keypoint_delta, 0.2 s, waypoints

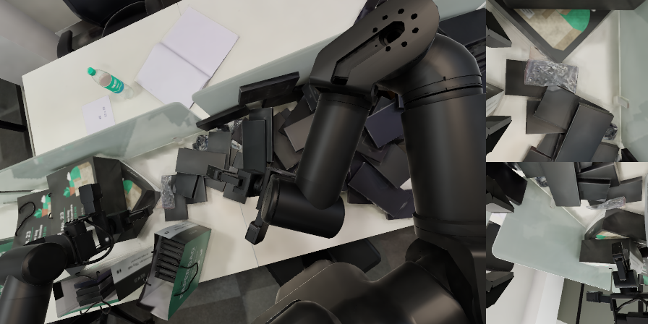R -165 557 31, -88 35 31, -38 -92 -3, 71. L -469 674 -95, 10 97 21, 97 -15 21, 81. Camera 877, -18 98 9, 98 18 0

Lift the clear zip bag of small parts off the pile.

R500500500499496500502505500 L501561501498501495507500498
